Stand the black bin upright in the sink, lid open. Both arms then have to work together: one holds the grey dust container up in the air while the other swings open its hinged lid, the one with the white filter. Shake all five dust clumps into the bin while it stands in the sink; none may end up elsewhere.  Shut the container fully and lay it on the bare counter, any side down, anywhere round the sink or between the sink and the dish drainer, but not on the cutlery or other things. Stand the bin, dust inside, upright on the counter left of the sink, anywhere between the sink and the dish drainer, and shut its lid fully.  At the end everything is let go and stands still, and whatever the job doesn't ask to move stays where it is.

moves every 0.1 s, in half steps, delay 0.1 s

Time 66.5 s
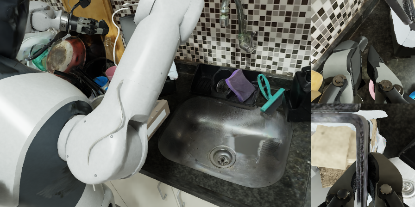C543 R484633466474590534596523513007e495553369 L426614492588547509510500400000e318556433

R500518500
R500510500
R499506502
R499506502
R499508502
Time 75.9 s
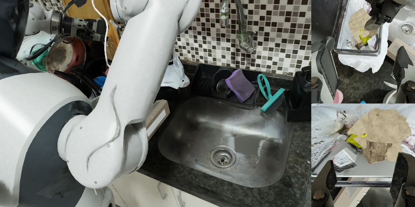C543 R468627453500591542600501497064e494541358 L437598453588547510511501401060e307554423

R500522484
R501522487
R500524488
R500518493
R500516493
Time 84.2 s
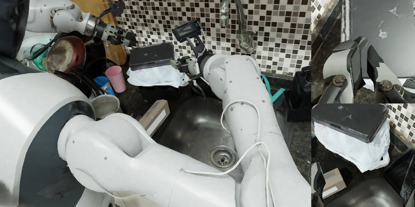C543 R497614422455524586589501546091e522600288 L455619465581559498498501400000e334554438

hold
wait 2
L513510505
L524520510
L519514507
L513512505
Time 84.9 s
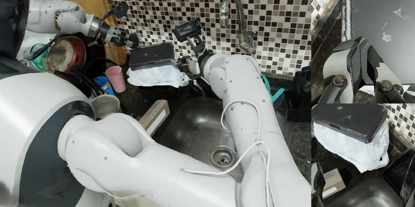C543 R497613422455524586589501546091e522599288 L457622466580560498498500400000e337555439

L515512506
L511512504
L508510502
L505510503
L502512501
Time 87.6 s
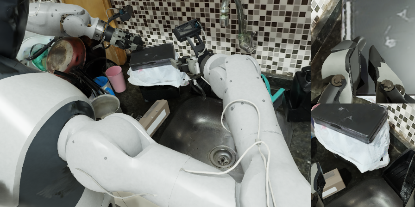C543 R497613422455524586589501546091e522599288 L459624466581559498498499400007e338557440

L443422487502498485517
L428436481502498485526
L424438479503500483518
L423438481501500482527
L423438481500500484519
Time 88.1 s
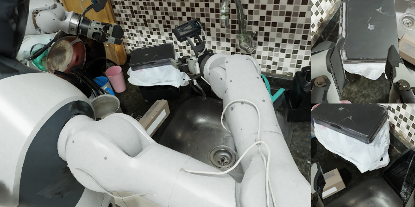C543 R497613422455524586589501546091e522599288 L443608461587549498498500400046e319557433

L455460490502500489510
L487482499
L500494500
L499494502
L499494502
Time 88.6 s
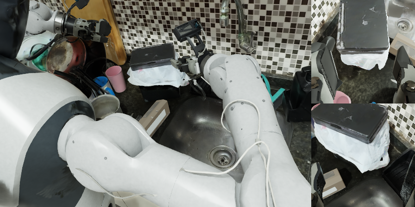C543 R497613422455524586589501546091e522599288 L436602459590544498498500400060e308561428

L499494502
hold
hold
hold
hold
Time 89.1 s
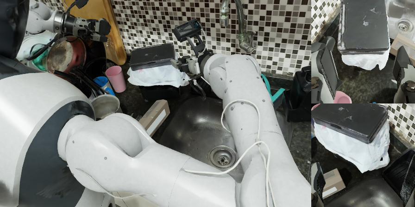C543 R497613422455524586589501546091e522599288 L435602460590544498498501400060e307561428

hold
hold
hold
hold
hold
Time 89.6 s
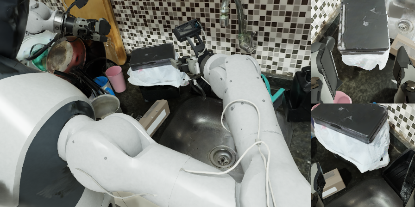C543 R497613422455524586589501546091e522599288 L435602460590544498498501400060e307561428

hold
hold
hold
hold
hold
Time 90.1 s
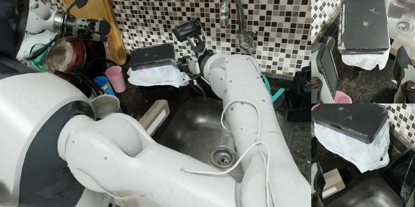C543 R497613422455524586589501546091e522599288 L435602460590544498498501400060e307561428

done
